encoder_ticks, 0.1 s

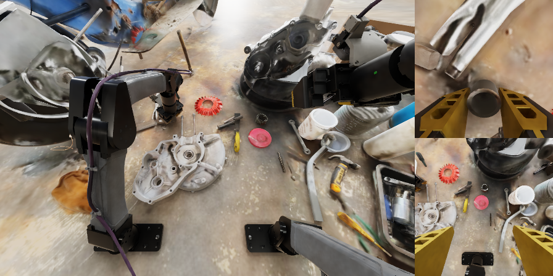R joints -12 77 98 -83 -7 -12, 278 -268 314, 48 2 -88, 3 -100 0, 93. L joints -12 135 107 -55 -12 -61, 476 165 16, 16 18 -97, 76 -65 0, 42. Camera 53 -19 531, 51 1 -86, 0 -100 -1
1912,2923,3160,1108,1972,1913,93,1914,3584,3269,1418,1912,1358,42

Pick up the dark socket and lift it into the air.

1912,2923,3160,1108,1972,1913,69,1911,3571,3280,1395,1914,1357,0
